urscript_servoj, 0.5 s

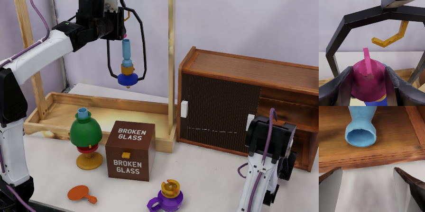R joints -11 120 33 79 -1 1, 453 -386 49, 98 -17 -14, -18 -98 -3, 62. L joints -21 97 108 -19 -21 -2, 498 180 426, 99 0 -15, 0 -100 -1, 36. Camera -545 -301 884, 79 26 -55, 31 -95 0
servoj([-0.1900, 2.0863, 0.5726, 1.3783, -0.0127, 0.0196]) # right
rq_move(70) # right
servoj([-0.3668, 1.6996, 1.8864, -0.3402, -0.3600, -0.0414]) # left
rq_move(147) # left

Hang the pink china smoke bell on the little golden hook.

rq_move(72) # right
servoj([-0.3647, 1.6993, 1.8882, -0.3320, -0.3550, -0.0372]) # left
rq_move(181) # left
